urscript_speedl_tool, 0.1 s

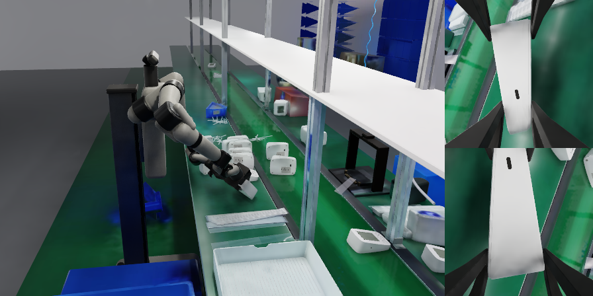R 91 734 1557, 35 74 57, 62 -64 45, 49. L 37 743 1637, 76 46 -46, -64 66 -40, 26. Camera 820, 0 34 94, 100 0 0

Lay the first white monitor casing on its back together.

speedl(in_tool([0.011, -0.059, -0.009, -0.59, -0.12, -0.21]), a=5) # right
rq_move(135) # right
speedl(in_tool([0.006, 0.049, -0.002, 0.43, 0.04, 0.46]), a=5) # left
rq_move(204) # left
